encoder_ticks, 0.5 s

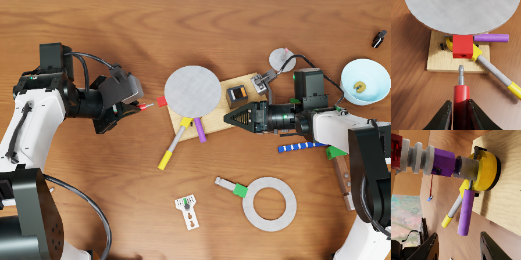R joints 10 114 54 3 -67 18, 349 -41 80, 7 94 -33, 27 -34 -90, 31. L joints 5 99 67 -47 45 71, 353 170 135, 23 -68 -69, -95 -32 0, 13. Camera 35 35 898, 33 1 -94, 1 -100 0
2158,3346,2657,2087,1282,2253,31,2109,3179,2814,1518,2563,2858,13

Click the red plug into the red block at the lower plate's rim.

2158,3346,2657,2087,1282,2253,30,2106,3172,2803,1533,2567,2844,0
